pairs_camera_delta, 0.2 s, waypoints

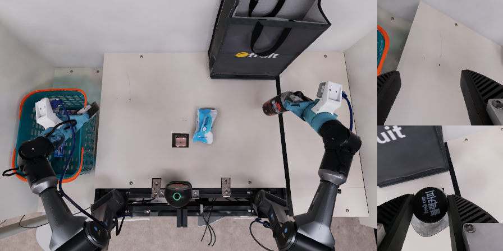R 356 -90 749, -4 -53 85, 96 22 18, 39. L -348 -54 775, 20 -55 81, 88 -27 -39, 73. Camera 1095, 0 -21 -98

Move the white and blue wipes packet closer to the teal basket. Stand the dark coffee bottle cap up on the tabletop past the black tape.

R: position x=+36 y=+2 z=+9 rotation rx=-0.5 ry=+3.3 rz=+3.8 grip=-39 | L: position x=-20 y=+1 z=+22 rotation rx=-2.9 ry=+2.4 rz=-5.3 grip=-1
